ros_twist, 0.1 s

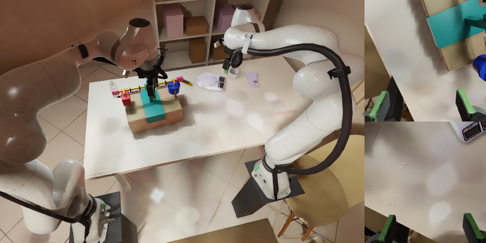R 520 -395 336, 0 0 -100, 57 -82 0, 85. L 378 59 408, 6 -4 -100, 96 -27 7, 85. Camera -306 84 1084, 57 -13 -81, -23 -97 0

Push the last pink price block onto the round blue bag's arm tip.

right_twist: {linear: {x: 0.000, y: 0.000, z: 0.000}, angular: {x: 0.00, y: 0.00, z: 0.00}}
right_gripper: {position: 0.085}
left_twist: {linear: {x: -0.037, y: 0.048, z: -0.001}, angular: {x: 0.09, y: 0.02, z: -0.08}}
left_gripper: {position: 0.085}
